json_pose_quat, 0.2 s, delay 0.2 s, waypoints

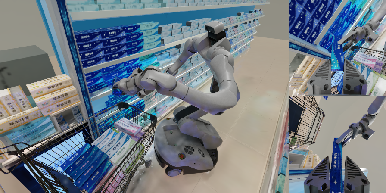R 630 117 1054, 61 63 49, -60 -4 80, 66. L 639 200 1077, 49 -67 -56, -75 1 -66, 54. Base. Camera 559 938 1527, -9 -82 -56, -99 11 0
{"right": {"position": [0.630, 0.117, 1.054], "rotation": [0.483, 0.089, 0.498, 0.715], "gripper": 0.066}, "left": {"position": [0.639, 0.200, 1.077], "rotation": [0.001, 0.526, -0.709, 0.469], "gripper": 0.054}, "base": [0.000, 0.000, 0.000]}

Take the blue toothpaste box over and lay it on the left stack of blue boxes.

{"right": {"position": [0.634, 0.123, 1.058], "gripper": 0.067}, "left": {"position": [0.639, 0.200, 1.078], "rotation": [0.002, 0.528, -0.709, 0.468], "gripper": 0.036}, "base": [-0.001, 0.000, 0.001]}
